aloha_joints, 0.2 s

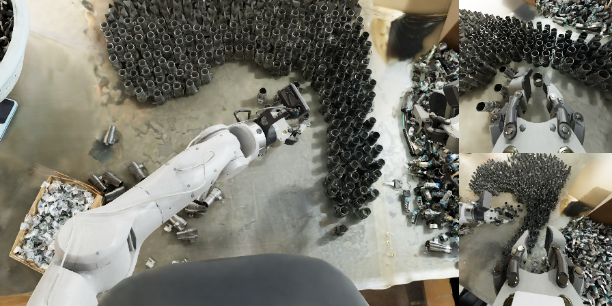R joints 69 -64 -122 -112 29 -24 -43, 472 -390 245, 80 34 -50, 40 -92 0, 31. L joints 24 -97 1 -38 34 -11 3, 541 -204 53, 44 -81 -39, -89 -45 -8, 19. Camera 181 -8 935, 31 -2 -95, -6 -100 0
[0.411, -1.689, 0.018, -0.655, 0.585, -0.194, 0.056, 0.15, 1.210, -1.121, -2.133, -1.955, 0.514, -0.421, -0.742, 0.26]

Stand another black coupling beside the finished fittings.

[0.422, -1.730, 0.023, -0.581, 0.592, -0.214, 0.082, 0.00, 1.210, -1.121, -2.133, -1.955, 0.514, -0.421, -0.742, 0.26]
